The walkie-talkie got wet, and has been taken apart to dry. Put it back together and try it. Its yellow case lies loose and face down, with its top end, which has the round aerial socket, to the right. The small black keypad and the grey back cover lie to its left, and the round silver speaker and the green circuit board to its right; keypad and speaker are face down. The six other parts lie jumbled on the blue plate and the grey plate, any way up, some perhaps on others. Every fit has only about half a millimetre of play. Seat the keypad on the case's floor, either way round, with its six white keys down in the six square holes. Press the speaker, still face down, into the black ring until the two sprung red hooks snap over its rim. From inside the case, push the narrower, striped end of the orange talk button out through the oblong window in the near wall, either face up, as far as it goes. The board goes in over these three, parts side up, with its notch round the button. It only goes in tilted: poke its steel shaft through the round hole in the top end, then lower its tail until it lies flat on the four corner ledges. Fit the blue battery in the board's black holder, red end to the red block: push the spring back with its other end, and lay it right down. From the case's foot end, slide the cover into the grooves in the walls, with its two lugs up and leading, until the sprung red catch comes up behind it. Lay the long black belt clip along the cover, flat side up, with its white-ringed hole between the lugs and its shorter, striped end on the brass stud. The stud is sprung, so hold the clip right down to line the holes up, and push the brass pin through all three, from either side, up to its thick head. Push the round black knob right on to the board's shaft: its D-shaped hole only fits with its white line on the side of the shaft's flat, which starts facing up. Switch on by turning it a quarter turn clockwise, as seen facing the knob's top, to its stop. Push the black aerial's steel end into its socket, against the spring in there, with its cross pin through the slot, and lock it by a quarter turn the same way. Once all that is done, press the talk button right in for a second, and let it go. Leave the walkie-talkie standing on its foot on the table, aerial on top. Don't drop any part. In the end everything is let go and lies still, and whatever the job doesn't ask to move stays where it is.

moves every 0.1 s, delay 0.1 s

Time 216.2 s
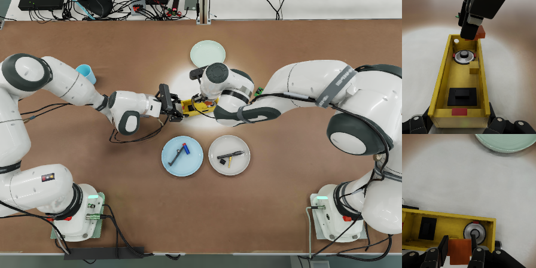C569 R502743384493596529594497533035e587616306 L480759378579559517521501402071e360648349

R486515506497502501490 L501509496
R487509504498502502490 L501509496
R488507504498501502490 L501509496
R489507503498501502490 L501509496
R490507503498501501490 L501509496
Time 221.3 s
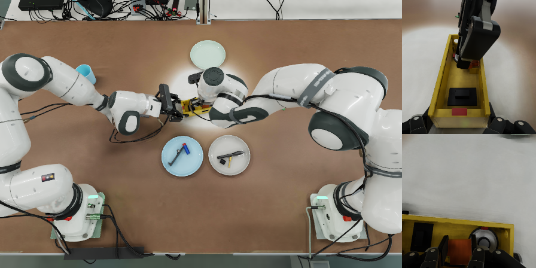C569 R499755384492597525595500533035e582624311 L480759378579559517521501402071e360648349

R497500500 L501509496
L501509496
R500500498 L501509496
R500501498 L501509496
R500501497 L501509496
R500501497 L501509496
R500501497 L501509496
R500501497 L501509496
R500501496 L501509496
R500501496 L501509496
R500501496 L501509496
R500501496 L501509496
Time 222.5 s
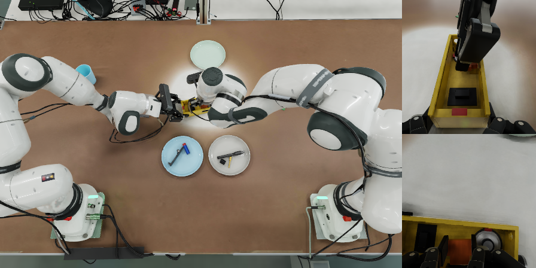C569 R498755384491597525594500533035e582625311 L480759378579559517521501402071e360648349

R500501495 L501509496
R500501495 L501509496
R500501496 L501509496
R501501496 L501509496
R502501496500503499490 L501509496
R502501495500504499490 L501509496
R502501494501505499490 L501509496
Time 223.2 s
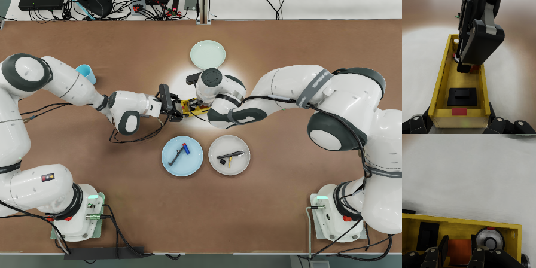C569 R497755383491597525595500533035e581625311 L480759378579559517521501402071e360648349

R502501493501505499490 L501509496
R502501493501505499490 L501509496
R503501492500505499490 L501509496
R503501491500504499490 L501509496
R505501491500504498490 L501509496
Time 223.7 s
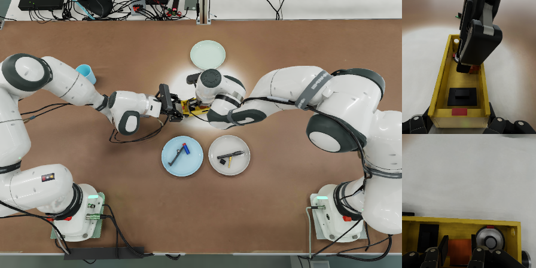C569 R497755383492596525596501528035e581625310 L480759378579559517521501402071e360648349

R506501490500505498490 L501509496
R507501487500505498490 L501509496
R508501484500505498490 L501509496
R509501484500504498490 L501509496
R510501481500503498490 L500509496
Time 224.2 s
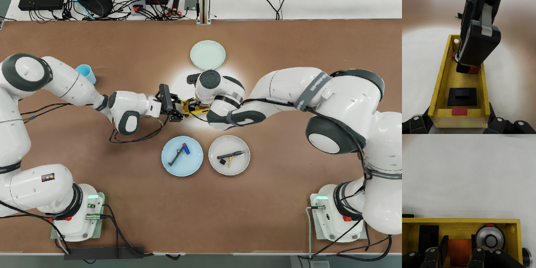C569 R497755383493596526597501524035e580625309 L481759378579559517521501402071e360649349

R511501479 L500509496
R512501476 L500509497
R512501475 L500509497
R512501476 L500509498
R511501478 L499509499
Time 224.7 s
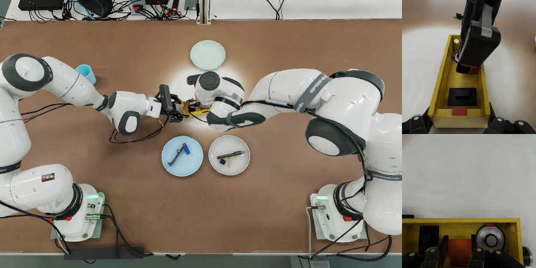C569 R497755382494596527597500523035e580625308 L481759377579559516520501402071e360649349

R511501479 L499509500
R511501480 L499509501
R511501480 L499509501
R511501480 L499509501
R511501480 L499509501
R511501480 L499509501
R509501483 L499509501
R508501485 L499509501
R507501488 L499509501
R506501491 L499509501
R505501493 L499509501
R503500496 L499509501
R502500499500500500490 L499509501
R501500502 L499509501
R500500504 L499509501
R498500507 L499509501
R500499508500498500490 L499509501
R502497509500497500490 L499509501
R504495509500495499490 L499509501
R506494510499494499490 L499509501
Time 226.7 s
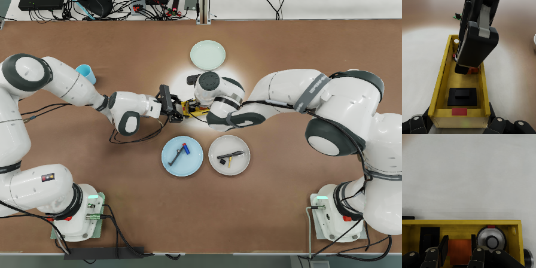C569 R497755383493596527597500524035e580625309 L481759377579559516520501402071e360649349

R506492510499493499490 L499509501
R507491509499493499490 L499509501
R506491507500494499490 L499509501
R505492504500496499490 L499509501
R504492502 L499509501
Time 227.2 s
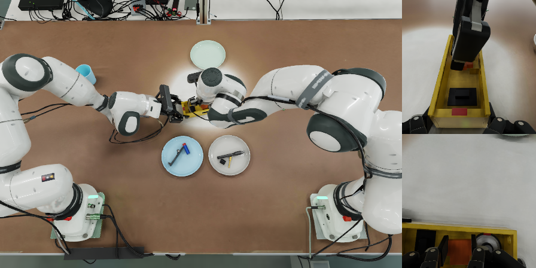C569 R498755385492596526596500529035e581625311 L481759377579559516520501402071e360649349

R503492501 L499509501
R504492502 L499509501
R504492502 L499509501
R504492502 L499509501
R504493501 L499509501
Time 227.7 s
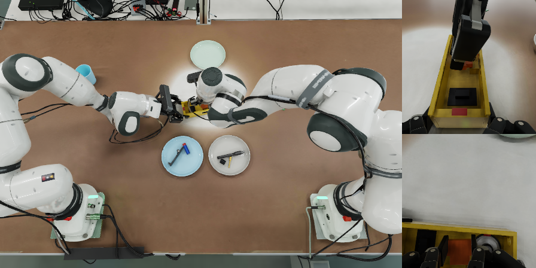C569 R498754385492596526595500531035e581624311 L481759377579559516520501402071e360649349

R504496500 L499509501
R503498498 L499509501
R502501498 L499509501
R502502498 L499509501
R502502498 L499509501
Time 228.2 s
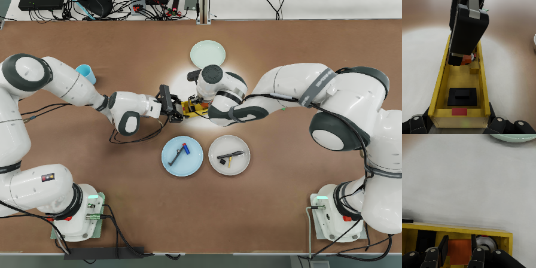C569 R499752385492596526595499531035e582624311 L481759377579559516520501402071e360649349

R502502499 L499509501
R502501499 L499509501
L499509501
L499509501
L499509501
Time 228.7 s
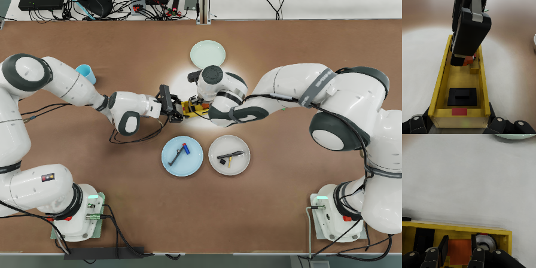C569 R499753385493596525595499531035e582624311 L481759377579559516520501402071e360649349

L499509501
L499509501
L499509501
L499509501
L499509501
L499509501
R499502500 L499509501
R499504499 L499509501
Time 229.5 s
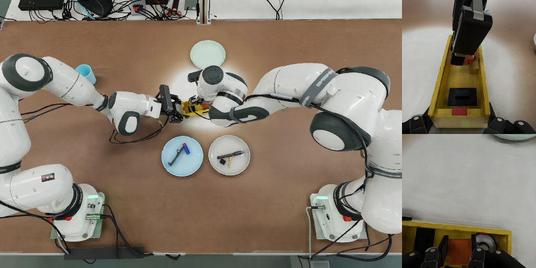C569 R499753385492596526595499531035e582623311 L481759377579559516520501402071e360649349

R500506498 L499509501
R501506496 L499509501
R501506497 L499509501
R500505498 L499509501
R499504498 L499509501
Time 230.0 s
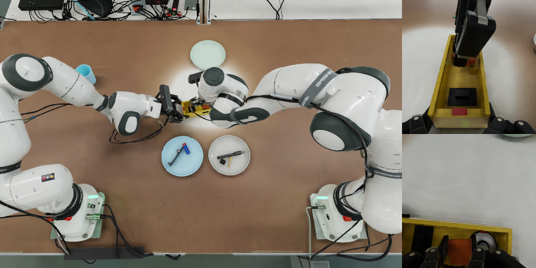C569 R500754384492596525595499532035e582623310 L481759377579559516520501402071e360649349

R498503499 L499509501
R498503499 L499509501
R497502499 L499509501
R497502498 L499509501
R497503498 L499509501
R497503498 L499509501
R496503497 L499509501
R496503497 L499509501
R496503497 L499509501
R496503497 L499509501
R496503498 L499509501
R497503498 L499509501
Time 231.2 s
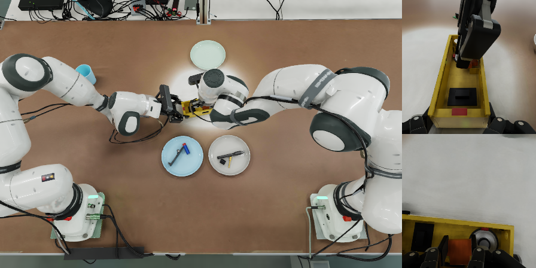C569 R500755382492596525595499532035e582623310 L481759377579559516520501402071e360649349

R498502499 L499509501
R498503499 L499509501
R498503499 L499509501
R498503499 L499509501
R497503498 L499509501
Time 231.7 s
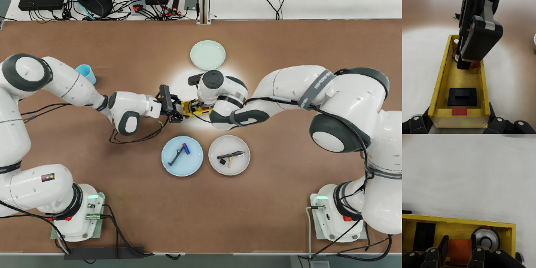C569 R499755382492596526595499531035e582623310 L481759377579559516520501402071e360649349

R497503498 L499509501
R497503497 L499509501
R497503497 L499509501
R497503496 L499509501
R497503495500501500490 L499509501
R497503495500502500490 L499509501
R497503494500503500490 L499509501
R497503493 L499509501
R498504492500503500490 L499509501
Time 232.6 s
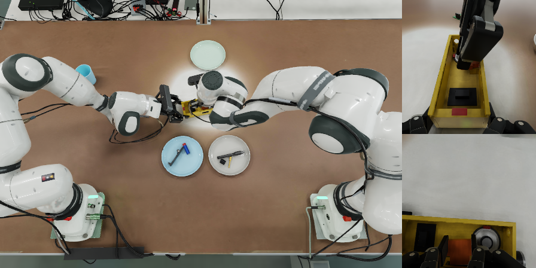C569 R499754382493596527596499528035e581623309 L481759377579559516520501402071e360649349

R498504492499503500490 L499509501
R499504491499503500490 L499509501
R500504490499503500490 L499509501
R500504490499503500490 L499509501
R501504489499503500490 L499509501
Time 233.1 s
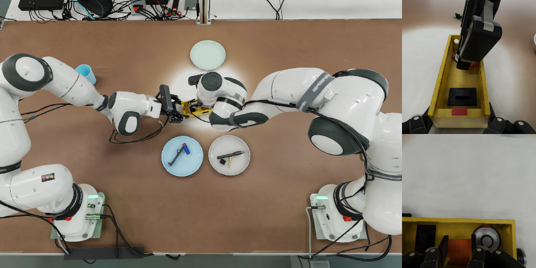C569 R499754382493596528597500524035e581623308 L481759377579559516520501402071e360649349

R502504488499503499490 L499509501
R502504487499503499490 L499509501
R503504485 L499509501
R503504482 L499509501
R504504480 L499509501
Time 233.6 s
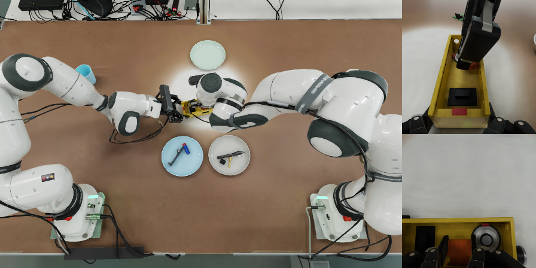C569 R499754382494596529598500521035e580623307 L481759377579559516520501402071e360649349

R505503478 L499509502
R506502478 L498509502
R506501479 L498509502
R505501484 L498509502
R504501487 L498509503
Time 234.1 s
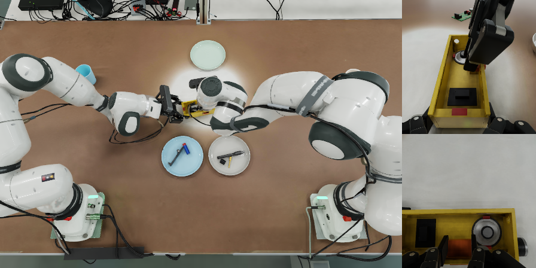C569 R500755378494596529598500521035e580622306 L481759376579559516519501402071e360649349

R504501487 L498509503
R504501487 L498509503
R504501487 L498509503
R504501487 L498509503
R504501487 L498509504
R504501487 L498509504
R504501487 L498509504
R502501493499500499521 L498509504
R501500499500500500521 L498509504
R500500501500500500521 L498509504
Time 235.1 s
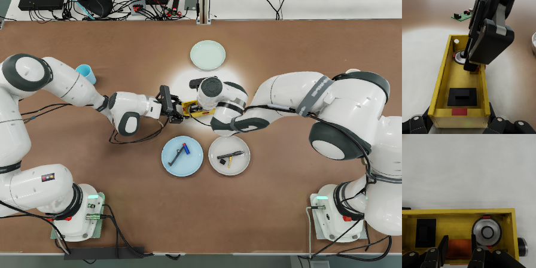C569 R500755378494596529598500521038e580622306 L481759376579559516519501402071e360649349

R499500502500500500517 L498509504
R499499504 L498509504
R500499504 L498509504
R500495504 L498509504
R500491504 L498509504
R503481504 L498509504
R506472505499502500500 L498509504
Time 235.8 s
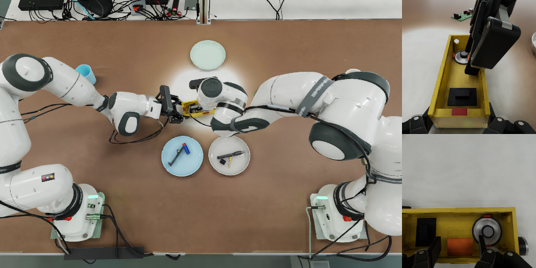C569 R499755378494596529598500521056e581621305 L481759376579559516519501402071e360649349

R522464506497505501500 L498509504
R537460508495509501500 L498509504
R560464510492514502500 L498509504
R576469510490518503500 L498509504
R588478509488520503500 L498509504
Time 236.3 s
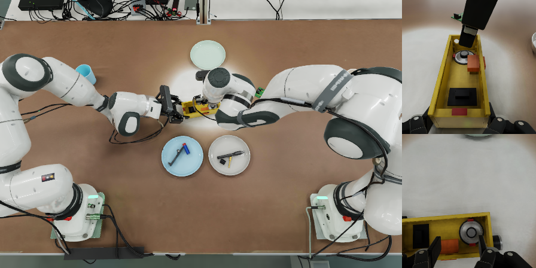C569 R511744382496596527600502509056e589613304 L481759376579559516519501402071e360649349

R592485507487521503500 L498509504
R592490506487521503500 L498509504
R590493506487520503500 L498509504
R588494506488520503500 L498509504
R586494507488520503500 L498509504
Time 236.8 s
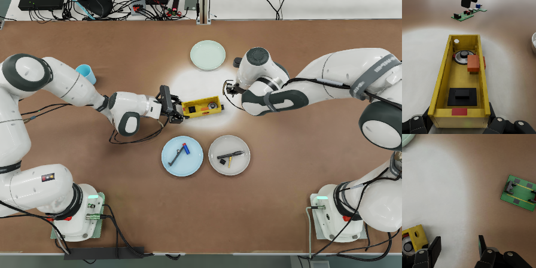C569 R547742387500599515598503479056e604605304 L481759376579559516519501402071e360649349

R584496508489520503500 L498509504
R581497509489520503500 L498509504
R569500508490517503500 L498509504
R556503506492514503500 L498509504
R535503504494509503500 L498509504
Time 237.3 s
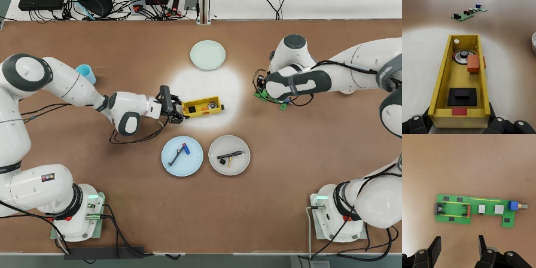C569 R578744390503600504588499453056e613602305 L481759376579559516519501402071e360649349

R518503501495505503500 L498509504
R505500500496501503500 L498509504
R498499501497500503500 L498509504
R497498502498499503500 L498509504
R497498503498499504500 L498509504
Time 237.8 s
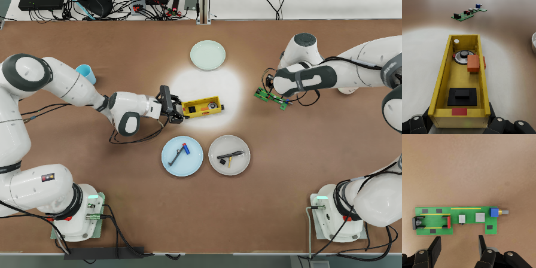C569 R584745390503600502586498449056e615602306 L481759376579559516519501402071e360649349

R497498503498499504500 L498509504
R497498503498499504500 L498509504
R498498503498499503500 L498509504
R499498504 L498509504
R499497504 L498509504
R497498504 L498509504
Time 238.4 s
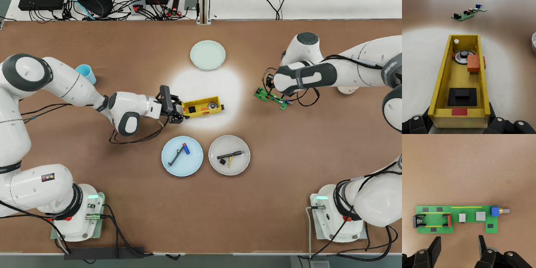C569 R584745390500600500586500449056e615602306 L481759376579559516519501402071e360649349

R497499502 L498509504
R497500501 L498509504
L498509504
L498509504
R501502500 L498509504
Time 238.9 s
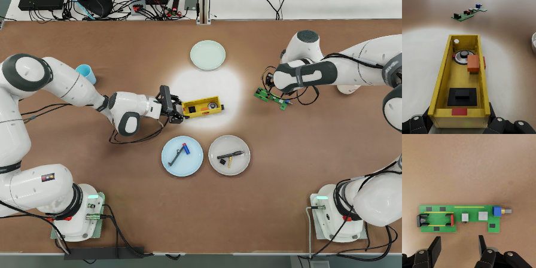C569 R583744391500600499586500449056e615602306 L481759376579559516519501402071e360649349

R501502500 L498509504
R501502500 L498509504
R501502500 L498509504
L498509504
L498509504
L498509504
L498509504
L498509504
L498509504
R502502505501500500470 L498509504
R504504508501501500470 L498509504
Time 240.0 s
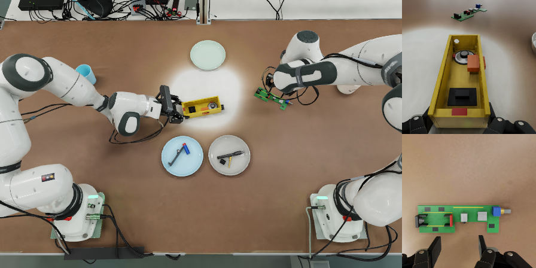C569 R583745391500600499586500449048e615602307 L481759376579559516519501402071e360649349

R506508510501501500470 L498509504
R508511512501501500485 L498509504
R508516512501501500500 L498509504
R508519513 L498509504
R505520510 L498509504
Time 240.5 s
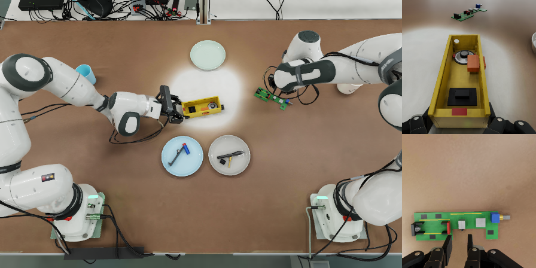C569 R586748393500600499585499447025e614604310 L481759376579559516519501402071e360649349

R502520508 L498509504
R499518505 L498509504
R498515504 L498509504
R498511503 L498509504
R498508502 L498509504
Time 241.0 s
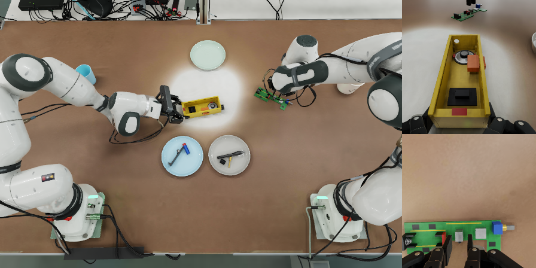C569 R587755394501600499585499447025e612607314 L481759376579559516519501402071e360649349

R498506502 L498509504
R499505502 L498509504
R499504502 L498509504
R499503502 L498509504
R499503502 L498509504
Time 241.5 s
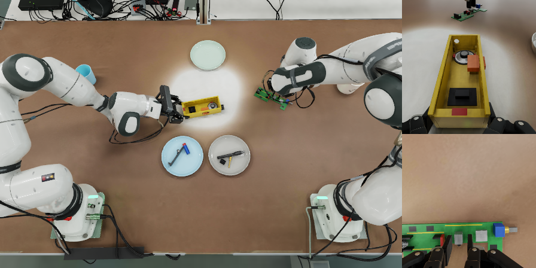C569 R587756394501600499585499447025e612608315 L481759376579559516519501402071e360649349

R498503502 L498509504
R498503502 L498509504
R498503502 L498509504
R499503502 L498509504
R499502502 L498509504
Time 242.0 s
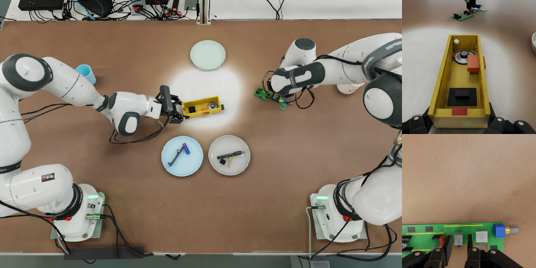C569 R587757394501600499585499447025e611608315 L481759376579559516519501402071e360649349

R499502502 L498509504
R499502502 L498509504
R498503502 L498509504
R499503502 L498509504
R499503501 L498509504
